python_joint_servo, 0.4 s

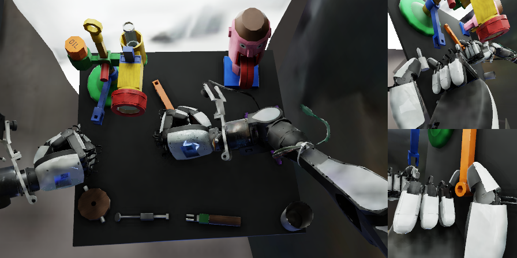R joints -35 -98 112 -80 62 -84, 522 28 15, 51 25 -82, 44 -90 0, 14, tips 43 86 59, 44 47 64, 24 70 -1, 38 69 -17, 50 68 -32. L joints 70 -59 84 43 -71 107, 463 246 40, 70 -6 -71, -5 -100 4, 14, tips 23 -87 74, 22 -45 75, 20 -72 15, 37 -71 4, 53 -69 -8. Camera 150 -3 854, 37 -2 -93, -3 -100 0
right.servo_j([-0.610, -1.703, 1.953, -1.390, 1.076, -1.473])
right.gripper.move(0.014)
right.move_thumb(0.043, 0.086, 0.059)
right.move_index(0.044, 0.047, 0.064)
right.move_middle(0.024, 0.070, -0.001)
right.move_ring(0.038, 0.069, -0.017)
right.move_little(0.050, 0.068, -0.032)
left.servo_j([1.214, -1.036, 1.464, 0.744, -1.243, 1.859])
left.gripper.move(0.014)
left.move_thumb(0.023, -0.087, 0.074)
left.move_index(0.022, -0.045, 0.075)
left.move_middle(0.020, -0.072, 0.015)
left.move_ring(0.037, -0.071, 0.004)
left.move_little(0.053, -0.069, -0.008)

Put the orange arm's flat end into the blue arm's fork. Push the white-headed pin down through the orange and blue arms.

right.servo_j([-0.624, -1.531, 1.565, -1.287, 0.894, -1.616])
right.gripper.move(0.000)
left.servo_j([1.220, -0.943, 1.325, 0.575, -1.232, 1.831])
left.gripper.move(0.000)
